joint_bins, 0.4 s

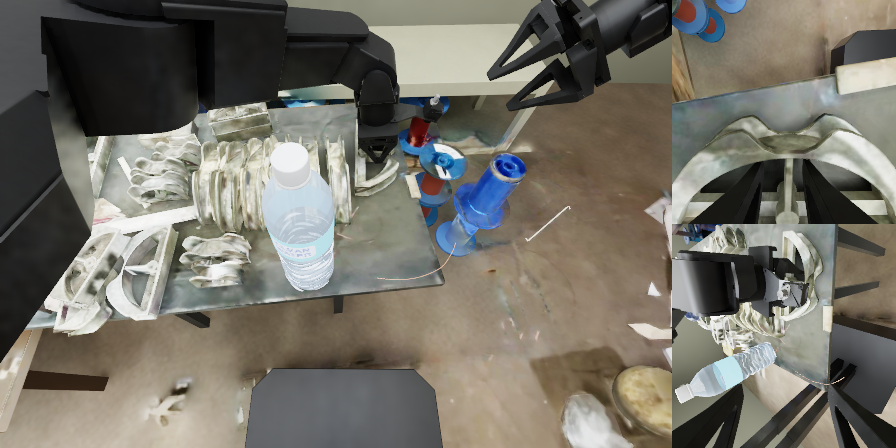R joints -63 50 55 -94 -118 -34 75, 570 -197 207, -3 70 -72, 3 -71 -70, 65. L joints 78 0 -106 47 74 -42 -55, 629 -54 24, -1 -14 -99, -100 4 0, 29. Torso joints 20. Base. Camera 219 25 456, 50 0 -87, 1 -100 0

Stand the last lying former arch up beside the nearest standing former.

128 128 128 128 128 128 128 167 127 129 128 127 128 128 128 70 128 128 128 128
